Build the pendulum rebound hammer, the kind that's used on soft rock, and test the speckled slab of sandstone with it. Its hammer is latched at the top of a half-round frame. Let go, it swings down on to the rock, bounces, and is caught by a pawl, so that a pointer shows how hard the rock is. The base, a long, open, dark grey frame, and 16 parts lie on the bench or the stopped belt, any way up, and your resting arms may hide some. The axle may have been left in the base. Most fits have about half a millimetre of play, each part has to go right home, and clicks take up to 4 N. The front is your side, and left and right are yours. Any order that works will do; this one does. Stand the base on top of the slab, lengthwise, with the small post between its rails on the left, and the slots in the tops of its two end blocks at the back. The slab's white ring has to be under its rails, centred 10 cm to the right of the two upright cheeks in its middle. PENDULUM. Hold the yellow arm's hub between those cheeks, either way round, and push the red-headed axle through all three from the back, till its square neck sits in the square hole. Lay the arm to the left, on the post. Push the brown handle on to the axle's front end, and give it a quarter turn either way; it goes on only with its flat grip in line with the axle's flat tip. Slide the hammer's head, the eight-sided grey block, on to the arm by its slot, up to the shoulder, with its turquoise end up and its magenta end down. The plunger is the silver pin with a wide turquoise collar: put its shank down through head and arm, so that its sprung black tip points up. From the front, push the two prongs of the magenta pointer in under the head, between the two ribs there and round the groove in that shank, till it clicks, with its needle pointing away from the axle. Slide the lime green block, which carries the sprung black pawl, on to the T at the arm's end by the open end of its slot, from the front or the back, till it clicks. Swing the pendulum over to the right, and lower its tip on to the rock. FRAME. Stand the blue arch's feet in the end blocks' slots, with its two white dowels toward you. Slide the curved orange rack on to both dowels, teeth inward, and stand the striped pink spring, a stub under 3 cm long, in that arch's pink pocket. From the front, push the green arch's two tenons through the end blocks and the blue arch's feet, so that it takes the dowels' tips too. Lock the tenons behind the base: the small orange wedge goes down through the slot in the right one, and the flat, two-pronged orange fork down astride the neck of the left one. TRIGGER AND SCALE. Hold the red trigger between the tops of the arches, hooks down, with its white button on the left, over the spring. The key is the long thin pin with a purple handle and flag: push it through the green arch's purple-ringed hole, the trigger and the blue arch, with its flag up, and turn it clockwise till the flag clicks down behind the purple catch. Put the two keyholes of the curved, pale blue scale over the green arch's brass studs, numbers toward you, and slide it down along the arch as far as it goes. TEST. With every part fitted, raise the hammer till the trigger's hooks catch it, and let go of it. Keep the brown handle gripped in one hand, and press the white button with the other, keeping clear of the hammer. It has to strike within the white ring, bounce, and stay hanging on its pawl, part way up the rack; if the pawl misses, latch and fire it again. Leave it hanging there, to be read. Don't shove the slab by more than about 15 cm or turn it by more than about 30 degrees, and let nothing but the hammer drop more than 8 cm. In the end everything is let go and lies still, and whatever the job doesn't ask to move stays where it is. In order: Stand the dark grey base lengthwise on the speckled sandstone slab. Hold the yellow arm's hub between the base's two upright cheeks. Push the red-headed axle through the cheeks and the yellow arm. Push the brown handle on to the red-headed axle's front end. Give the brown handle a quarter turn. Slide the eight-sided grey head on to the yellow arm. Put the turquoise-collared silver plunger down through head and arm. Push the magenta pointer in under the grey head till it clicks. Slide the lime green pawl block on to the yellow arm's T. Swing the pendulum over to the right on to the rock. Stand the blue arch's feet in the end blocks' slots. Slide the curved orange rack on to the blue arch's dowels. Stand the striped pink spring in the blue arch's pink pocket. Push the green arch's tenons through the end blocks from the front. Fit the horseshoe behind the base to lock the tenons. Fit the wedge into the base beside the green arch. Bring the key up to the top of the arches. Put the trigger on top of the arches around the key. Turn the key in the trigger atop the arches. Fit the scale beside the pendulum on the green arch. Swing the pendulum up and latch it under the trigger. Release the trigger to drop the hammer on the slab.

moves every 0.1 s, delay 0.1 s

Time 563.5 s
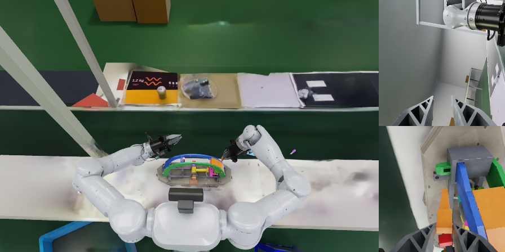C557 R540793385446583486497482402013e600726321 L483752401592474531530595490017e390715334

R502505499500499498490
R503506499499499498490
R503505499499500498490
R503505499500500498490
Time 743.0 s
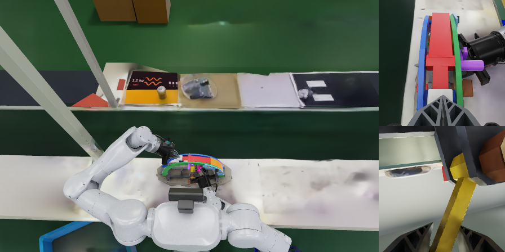C557 R504792378471513595405484474020e584762274 L481760372564576497496499400000e384723322

L498500499e497494498
L497501501e498494499
L497501503
L498500504
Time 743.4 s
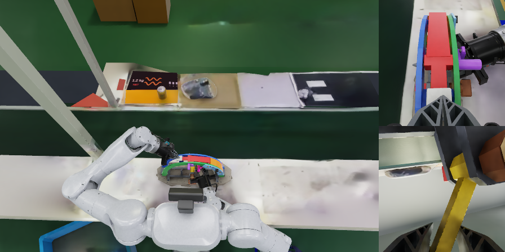C557 R504792378471513595405484474020e584762274 L480760372565576497496499400000e383722322

L500500504
L502500504
L502500502
L503500499
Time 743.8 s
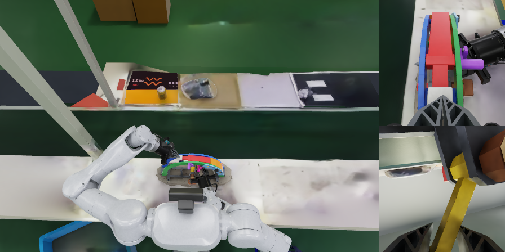C557 R504792378471513595405484474020e584762274 L480760373564576497496499400000e383722322

L502501498
L502500497
L500500496
L499500496
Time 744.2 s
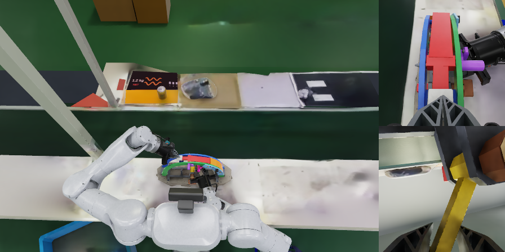C557 R504792378471513595405484474020e584762274 L481760372564576497496499400000e383722322

L498500499
L498500501
L498500503
L499500504
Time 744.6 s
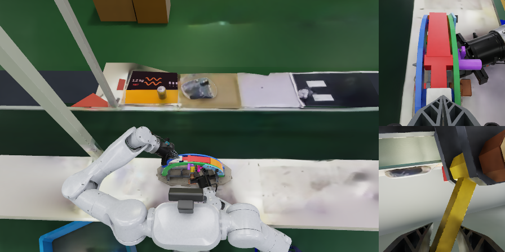C557 R504792378471513595405484474020e584762274 L480760372565576496496499400000e383722322

L500500504
L502500504
L503498502
L503498500e500495502
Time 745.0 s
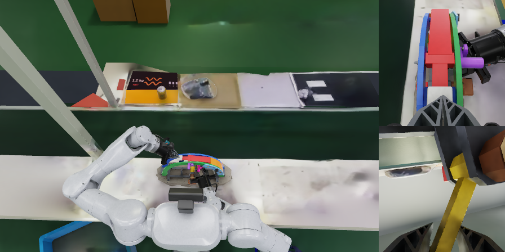C557 R504792378471513595405484474020e584762274 L480761373564577497496499400000e383722322

L502498498e499495500
L501498497
L500498498
L499498498
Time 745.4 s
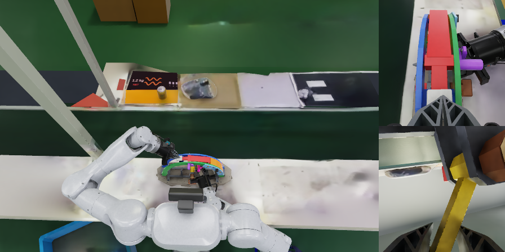C557 R504792378471513595405484474020e584762274 L481761372564577497496499400000e383721322

L498498500
L498498502
L500499502
L501500502
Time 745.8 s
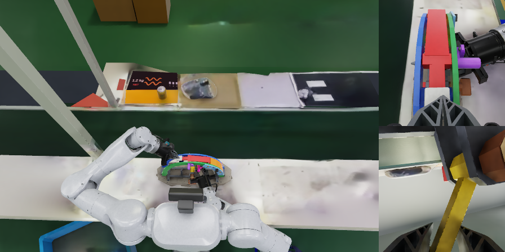C557 R504792378471513595405484474020e584762274 L480761372564577496496499400000e383721322

L501501502
L501502502
L501501502
L501500501
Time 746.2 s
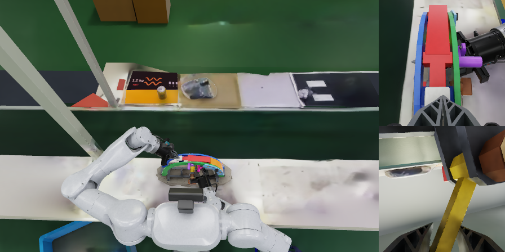C557 R504792378471513595405484474020e584762274 L480762372564577497496499400000e383721322

hold
hold
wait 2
R497500499
R495500499
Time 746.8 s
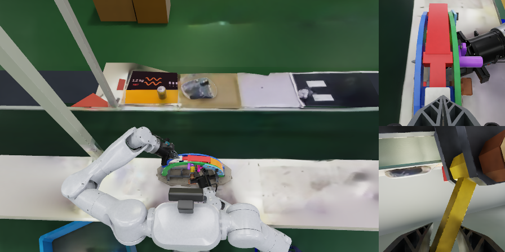C557 R504792378472512595405484474020e583762274 L480762372564577497496499400000e383721322

R494500499
R495501499
R495501498499499500500
R495502498
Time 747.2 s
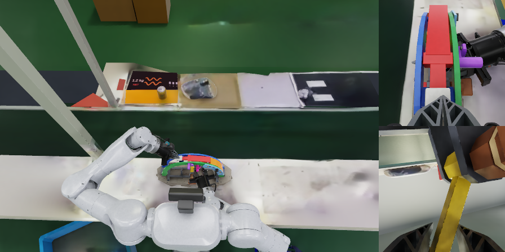C557 R503792378472512595405484474020e582763274 L480762372564576497496499400000e383721322

R494501498
R494501498
R494501498500499501500
R494502498
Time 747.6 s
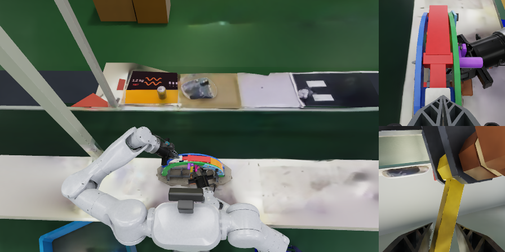C557 R501792377471512595405483473020e582764274 L480762372564576497496499400000e383721322

R494502498
R494502498
R494502498499499500500
R496502499e501500504
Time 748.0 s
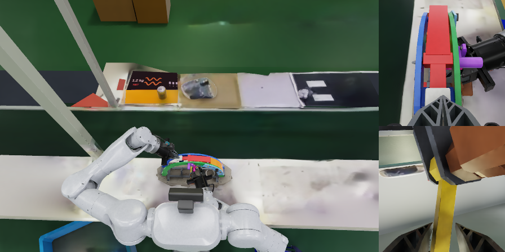C557 R499792377470512595405483472020e581764274 L480762372564576497496499400000e383721322

R498502499
hold
hold
hold
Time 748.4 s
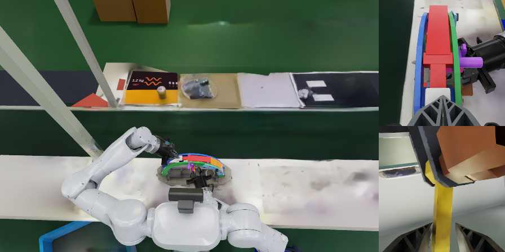C557 R499792377470512594406483472020e581764275 L480762372564576497496499400000e383721322

L500497500
L500494500
L500491500
L500491500
L500491500
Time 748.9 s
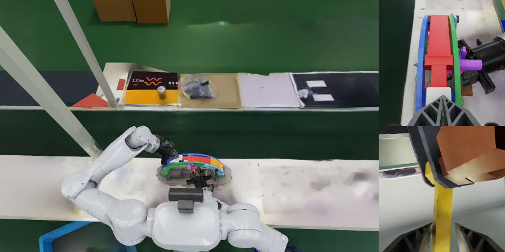C557 R499792377470512594406483472020e581764275 L480759372564577497496499400000e383720322

L501491500
L501493500
L500496499
L500498499
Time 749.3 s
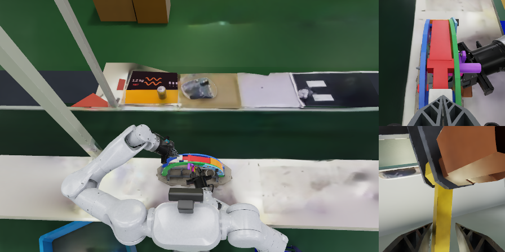C557 R499792377470513594406483472020e581764275 L480757373564577497496499400000e383720323

L500498499
L500498499
L500498499
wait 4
R500500499500499500509
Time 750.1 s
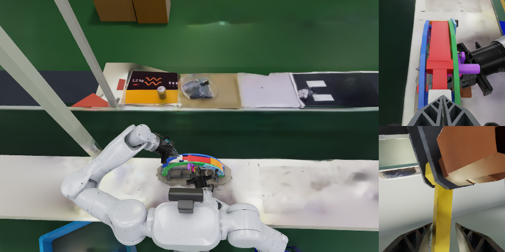C557 R499792377470513594406483472020e582764275 L480757372564576497496499400000e383720323

R501500497500498500509
R502499493500496501506
R503499489500494501500
R505500486499491502500
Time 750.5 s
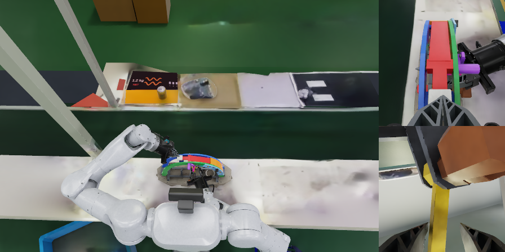C557 R499792374464512592408482466029e585761275 L480757372564576497496499400000e383720323

R506500485498489503500
R506500489499491502500
R506500490498492503500
R505500488497491505500
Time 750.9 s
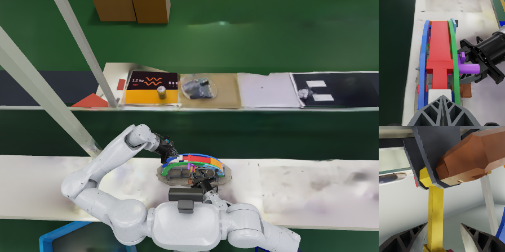C557 R500793369451513586414475455029e593754275 L480757372564576497496499400000e383720323

R507499486497491506500
R506500492498495503500
R504501492497496503500
R503500489495494507500
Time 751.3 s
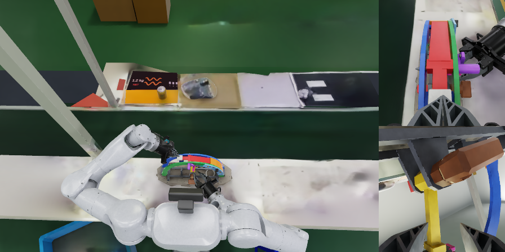C557 R501793364442513580421467448029e598748276 L480757372564576497496499400000e383720323

R505500487495493508500
R506502487494495508500
R505504487492496508500
R504504488493497507500
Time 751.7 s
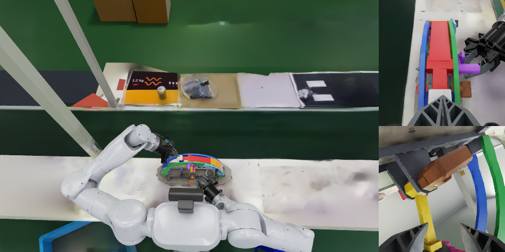C557 R502793358434512574431451446029e601744276 L480757372564576497496499400000e383720323

R504505488492499510500
R503507487491501512500
R502506490493501509500
R501506491493501509500
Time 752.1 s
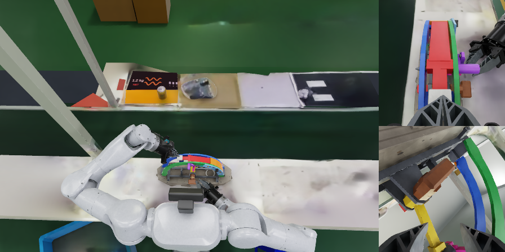C557 R503795354432511572439437452029e602742275 L480757372564576497496499400000e383720323

R500506492492502512500
R500506493493502510500
R499506494493501509500
R499506495492501510500
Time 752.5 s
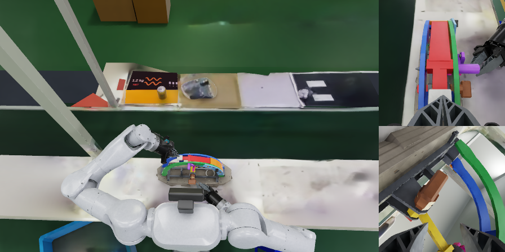C557 R504797351432508573449423461029e601743274 L480757372564576497496499400000e383720323

R498507495492501510500
R498504497496501506500e495505492
R498503497496501506500e495505492
R499503498495501508500
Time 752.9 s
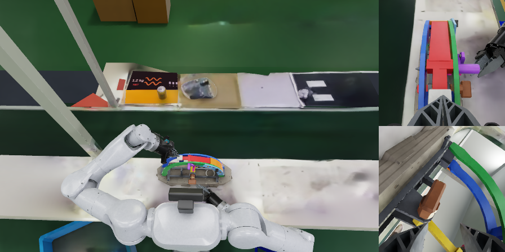C557 R503799350432507573457415468029e600745272 L480757372564576497496499400000e383720323

R499505498494501508500
R499505499495501507500
R498504500495501508500
R499504500494501509500
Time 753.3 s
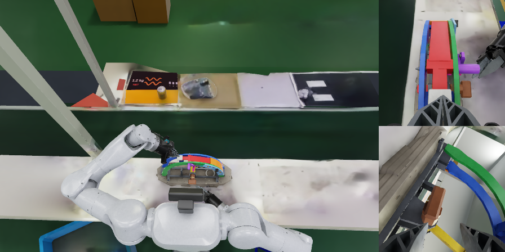C557 R503802349432506573467409476029e598747271 L480757372564576497496499400000e383720323

R499504500494501509500
R499503501495500507500
R498503502495500508500
R499503503494501509500
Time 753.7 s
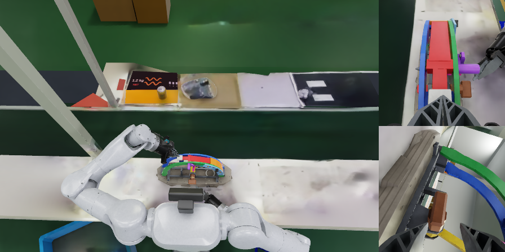C557 R502803348431504572479404485029e596749270 L480757372564576497496499400000e383720323

R499503504494501510500
R499502503496501507500
R499501505494501509500
R498500505490500514500
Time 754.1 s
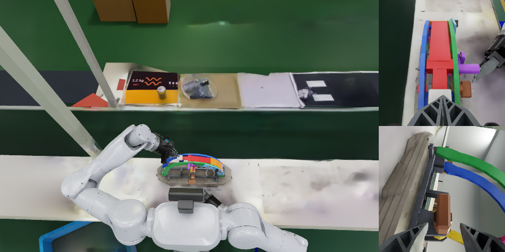C557 R502805349431502573491401495029e595751270 L480757372564576497496499400000e383720323

R499499505494500509500
R500499503
R500499502
R500499502
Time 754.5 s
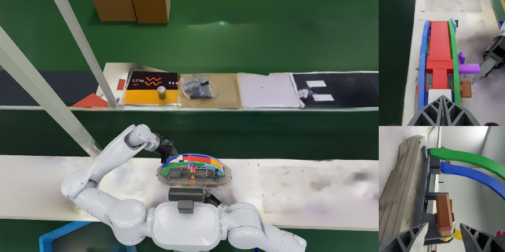C557 R501805350431501573499400500029e594752270 L480757372564576497496499400000e383720323

R500498502
R500498502
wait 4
R498500502
R496500504501500499500
R495500505
R496501504501501499500
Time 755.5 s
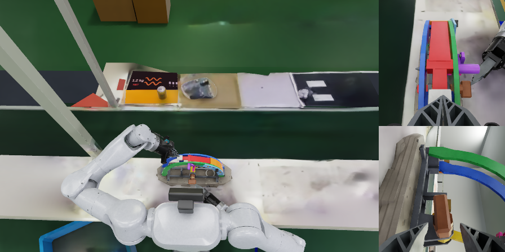C557 R500804352431500573498400499029e593753270 L480757372564576497496499400000e383720323

R496502503501501499500
R496502502501500499500
R498502502
R498502502501500499500
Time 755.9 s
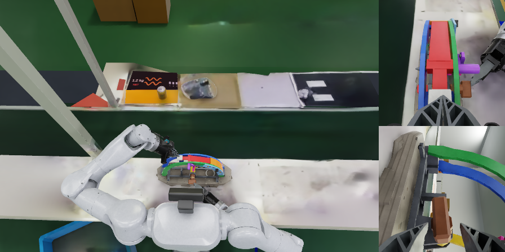C557 R499804353432499573498400497029e592754270 L480757372564576497496499400000e383720323

R497502502
R496502503500500498500
R497502503
R496500503501500499500
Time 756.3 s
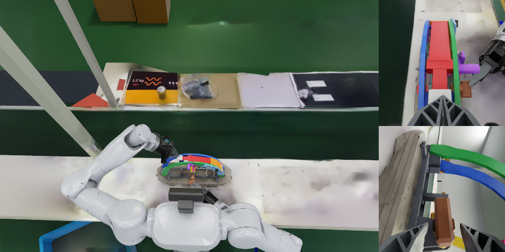C557 R498805354432500573496400497029e591755271 L480757372564576497496499400000e383720323

R496500502
R496501502501500499500
R497502502
R499502501500500499470
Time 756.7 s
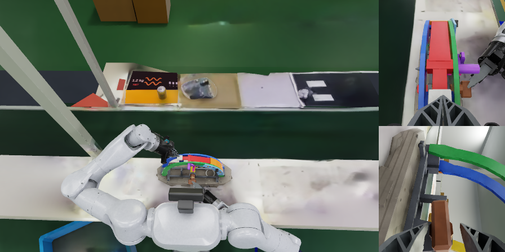C557 R496804356432500573495400495029e590756271 L480757372564576497496499400000e383720323

R500502499500500499470
R500502499500500500483
R500502499500500500485
R500502499500500500485
